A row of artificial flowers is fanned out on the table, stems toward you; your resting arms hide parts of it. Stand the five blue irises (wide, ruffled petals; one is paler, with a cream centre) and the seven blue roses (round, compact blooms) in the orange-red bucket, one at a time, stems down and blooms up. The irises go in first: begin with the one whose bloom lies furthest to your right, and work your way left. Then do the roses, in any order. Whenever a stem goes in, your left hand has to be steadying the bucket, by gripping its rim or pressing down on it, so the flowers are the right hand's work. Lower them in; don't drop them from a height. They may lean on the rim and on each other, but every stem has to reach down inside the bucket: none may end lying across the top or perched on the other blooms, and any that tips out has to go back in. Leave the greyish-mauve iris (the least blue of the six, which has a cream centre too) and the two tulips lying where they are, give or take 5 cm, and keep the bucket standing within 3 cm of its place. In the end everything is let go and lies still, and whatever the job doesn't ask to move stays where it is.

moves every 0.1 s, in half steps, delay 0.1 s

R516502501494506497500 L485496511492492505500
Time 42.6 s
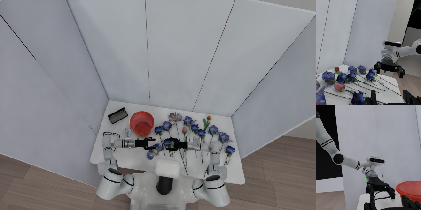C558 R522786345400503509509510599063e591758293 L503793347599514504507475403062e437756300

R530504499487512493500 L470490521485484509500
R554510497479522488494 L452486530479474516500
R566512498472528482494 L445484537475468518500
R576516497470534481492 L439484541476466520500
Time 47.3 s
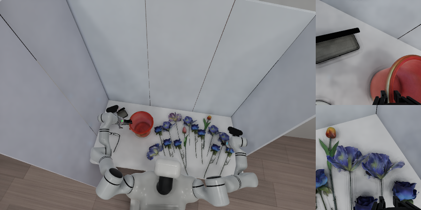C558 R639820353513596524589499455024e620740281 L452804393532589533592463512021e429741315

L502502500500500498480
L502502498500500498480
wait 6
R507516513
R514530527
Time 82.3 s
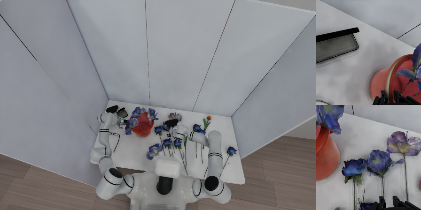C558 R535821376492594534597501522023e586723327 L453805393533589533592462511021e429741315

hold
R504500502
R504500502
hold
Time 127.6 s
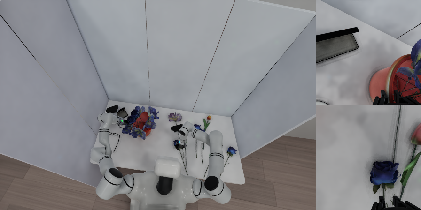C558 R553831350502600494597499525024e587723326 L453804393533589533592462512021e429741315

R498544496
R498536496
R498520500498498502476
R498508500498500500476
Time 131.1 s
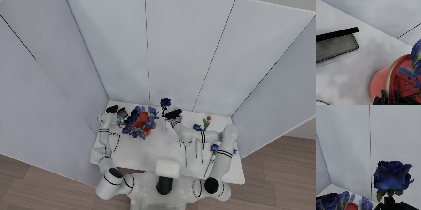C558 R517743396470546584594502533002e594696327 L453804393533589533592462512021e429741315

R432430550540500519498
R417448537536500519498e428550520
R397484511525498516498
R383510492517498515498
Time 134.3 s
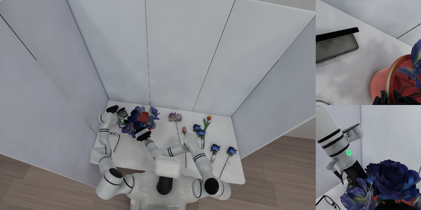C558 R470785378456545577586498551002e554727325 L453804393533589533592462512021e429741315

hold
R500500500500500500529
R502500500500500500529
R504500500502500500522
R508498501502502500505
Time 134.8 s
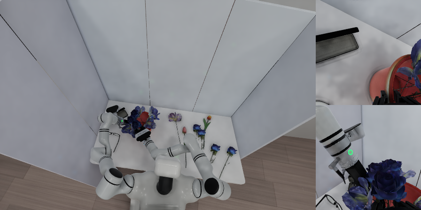C558 R470785377455545577586498551026e555727325 L453805393533589533592462512021e429741315

R520498478498502498500
R530496455494500497500
R542494450494500495500
R548490454494504495500
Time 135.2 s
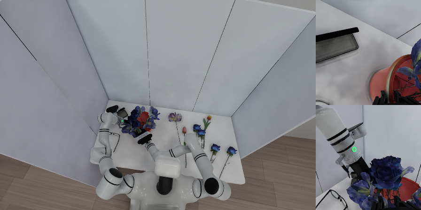C558 R473784369455548575585499552029e557726326 L453805393533589533592462512021e429741315

R569488468483504493500
R589484482473504492500e580466523
R623488505465512493500e612450520
R637498504457516494500
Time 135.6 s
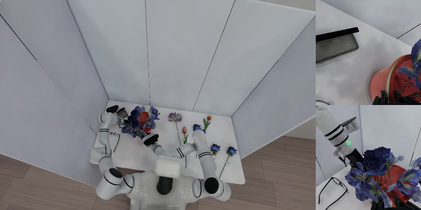C558 R486782361457561566586504551029e568721328 L453805393533589533592462512021e429741315

R643508506459518496500
R641514502462520497500
R640524498464524497500
R638524496468524499500
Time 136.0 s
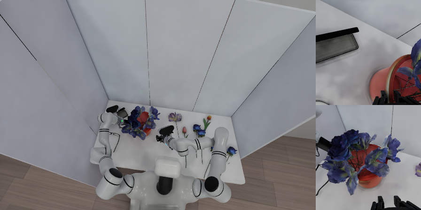C558 R513784360466580550591515539029e592711327 L453805393533589533592462512021e429741315

R638528490470524499500
R638530490472526498500e587456442
R635532488476526498500
R635532486478526496500
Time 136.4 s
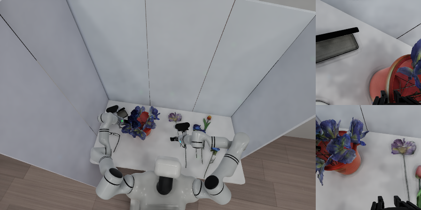C558 R538790357472589536595521521029e611703317 L453805393533589533592462512021e429741315

R635534482480528496500
R635534480482528496500
R636534476481526494496
R634532476483526491500
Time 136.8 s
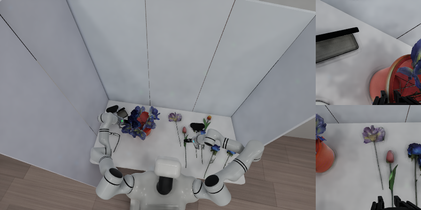C558 R564797353480594527598521501028e622698305 L453805393533589533592462512021e429741315

R634532474485526491500
R632532470487526491500
R634532468487526489500
R632530468489524489500
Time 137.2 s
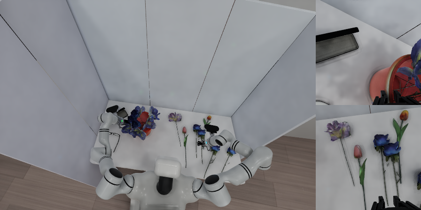C558 R590803348489597520597514483026e627696296 L453805393533589533592462512021e429741315

R632530468489524487500
R632530466489524487500e506496481
R627530465489522485500
R628528467491522485500
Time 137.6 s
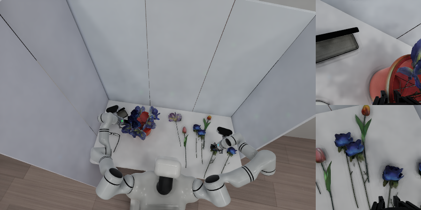C558 R616809342500599514594504467026e630696291 L453805393533589533592462512021e429741315

R619534465489522485500
R613540462485522485500
R576540471485518491500
R544538480486514495500
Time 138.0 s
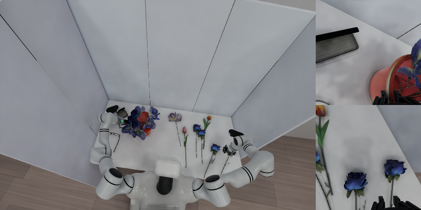C558 R640815337512599505588491453026e630700291 L453805393533589533592462512021e429741315

R513522491492506499500
R500508498
hold
hold
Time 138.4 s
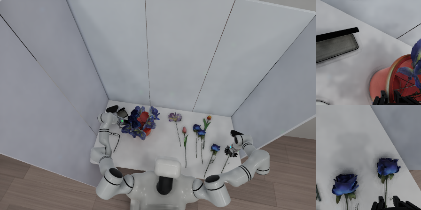C558 R643819335514599500586488450026e629704293 L453805393533589533592462512021e429741315

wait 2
R514516499504504498500
R524534500507508493500
R530558495505506494500
R526570500504504496500
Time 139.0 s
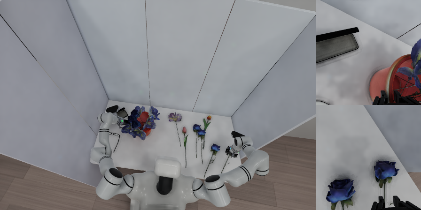C558 R647824336517599503584488446026e629707293 L453805393533589533592462512021e429741315

R514566499
R504556498
R502544498
R502538498
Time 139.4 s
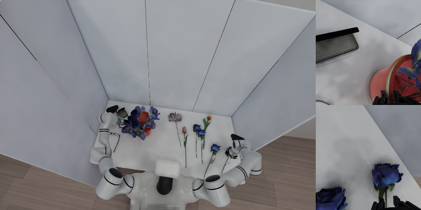C558 R650835336518598504583487445026e627717295 L453805393533589533592462512021e429741315

R500522500500500502474
R498510498500500502474
R500502498500502500485
hold
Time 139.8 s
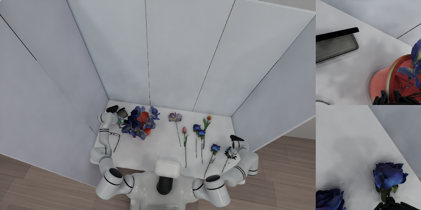C558 R650839336518598504583488445002e625721295 L453805393533589533592462512021e429741315

hold
hold
R500474500
R500446500
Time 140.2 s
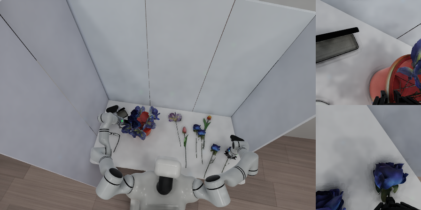C558 R650839336517598504583488445001e626719295 L453805393533589533592462512021e429741315

R512406501
R514384501
R514386505
R512400503
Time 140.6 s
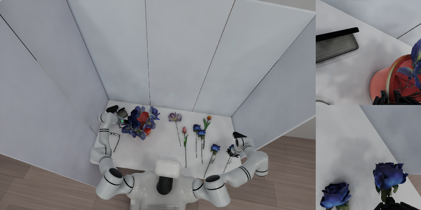C558 R649821336517598504583488445001e629707292 L453805393533589533592462512021e429741315

R508444501
R508480501
hold
hold
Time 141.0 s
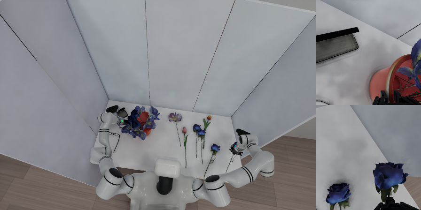C558 R650812336518598504583488445001e630698290 L453805393533589533592462512021e429741315

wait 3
R479478514508496499499
R456460530514490501499
R435446556518490502499
R418442571520494502499
R400440579520490502499
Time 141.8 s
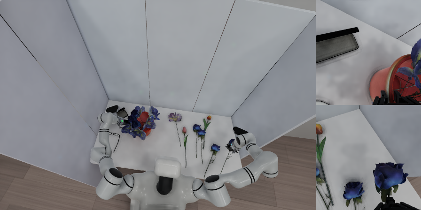C558 R639804343516598514585494447001e630692289 L453805393533589533592462512021e429741315

R398442571518490500499
R395440565518492500499
R393438564518490502499
R393436560520490502499
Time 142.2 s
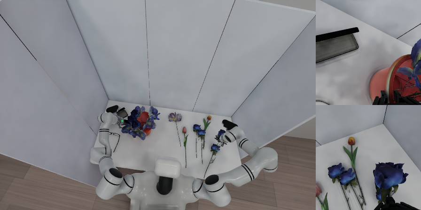C558 R617793356513596527587502450001e627687293 L453805393533589533592462512021e429741315

R390436554520490502499
R388436548518488502499
R386436546518488502499
R383436542520486502499
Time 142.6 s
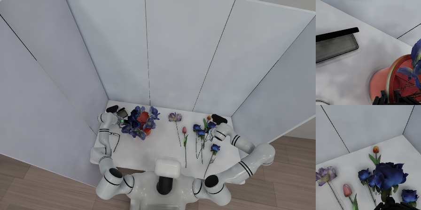C558 R596780366509591540589510456001e623684299 L453805393533589533592462512021e429741315

R381434541520484502499
R381434537520484502499
R381432535520484504499
R378432531520482504499
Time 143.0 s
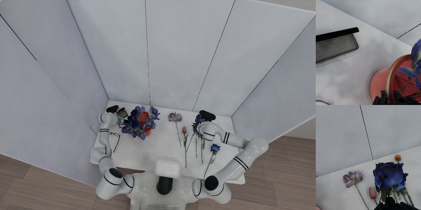C558 R573767373503585552592518465001e615682308 L453805393533589533592462512021e429741315

R378432531522484504499
R376434527522482502499
R376434525522480502499
R376434527522480502499
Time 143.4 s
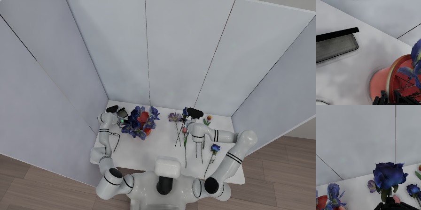C558 R549754379495576565595524479001e604681317 L453805393533589533592462512021e429741315

R376436527522480502499
R372440527524478502499
R372442527524476502499e426488523
R372448529526476502499e427492518
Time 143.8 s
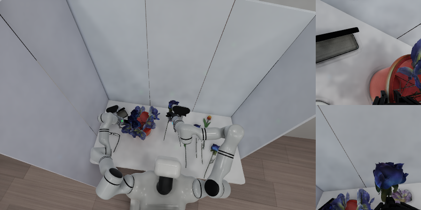C558 R525741385485564575596528496001e590679324 L453805393533589533592462512021e429741315

R370450533526474502499
R369466542526472498499
R372474549528474498499
R379498559526472496499
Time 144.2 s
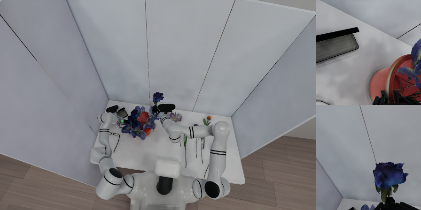C558 R501732395471549582595526517001e576681327 L453805393533589533592462512021e429741315

R384514568526472494499
R410542578521478492499
R425562579517480490499
R452578572511486491499
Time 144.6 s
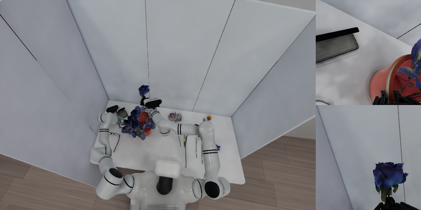C558 R481735411460535584592517537001e564691330 L453805393533589533592462512021e429741315

R465582563507490493499
R481578540503492494499
R489572517501494494499
R503576492495494492499
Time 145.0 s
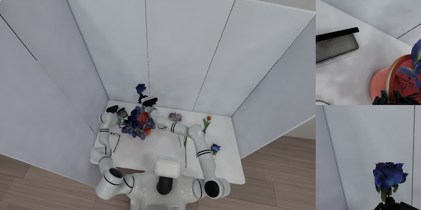C558 R476749423457533584590510543001e557704330 L453805393533589533592462512021e429741315

R514586473489496489499
R519588468487496487499
R521588468485496487499
R521588468485496489499e516534499
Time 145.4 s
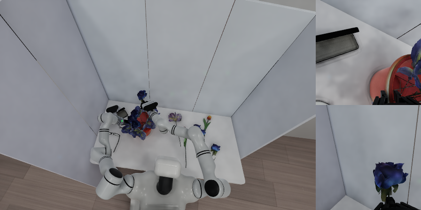C558 R479765419457542580589506545001e558710330 L453805393533589533592462512021e429741315

R519586468487496489499e516540497
R518576472489498493499
R514562477491498493499
R510546481493498493499
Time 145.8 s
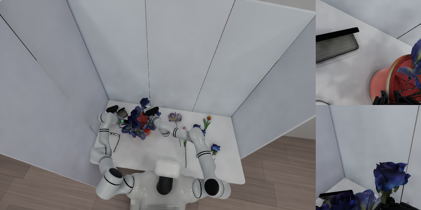C558 R483780414458551575589503546001e561715330 L453805393533589533592462512021e429741315

R509538485494498495499
R505522494
R504510498e506514497
Re504514498
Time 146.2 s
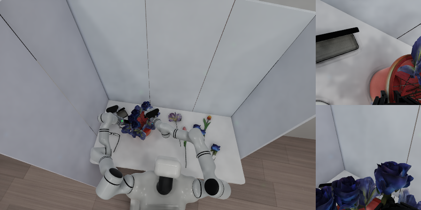C558 R484786412459554573588502547000e561717330 L453805393533589533592462512021e429741315

R502504500
hold
hold
hold
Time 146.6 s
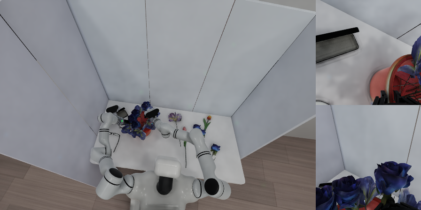C558 R484786411459555573588503547000e561718329 L453805393533589533592462512021e429741315

hold
R500500500500500500520
R502500498500500500520
R502500496500500500516
R502500496
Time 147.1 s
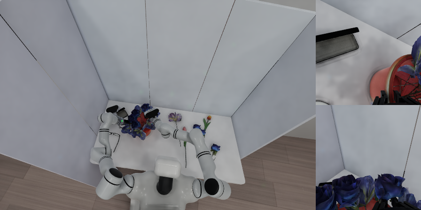C558 R484787411459555573588502547017e562718329 L453805393533589533592462512021e429741315

R516496475496500498500
R530494451492500497500
R534482455492502497500e549484506
R533474465496504498500e541486504
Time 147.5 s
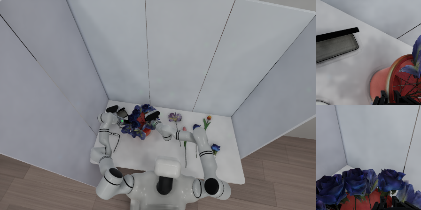C558 R487786404460558571588502548019e566715330 L453805393533589533592462512021e429741315

R528448473496504502500
R530422481496506502500
R555424489496510504500
R575446483492510503500
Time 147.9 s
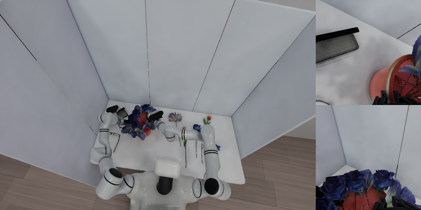C558 R493776397461561570589505545019e575708331 L453805393533589533592462512021e429741315

R613486480488514501500
R626506475486514499500
R636532472482516498500
R630538473484516497500
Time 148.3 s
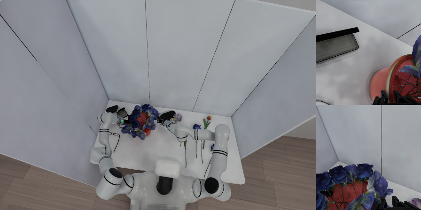C558 R514774391467567567592509537019e591701328 L453805393533589533592462512021e429741315

R626550469482514496500
R624554469480514496500
R622554469480516496500
R619558465480516496500
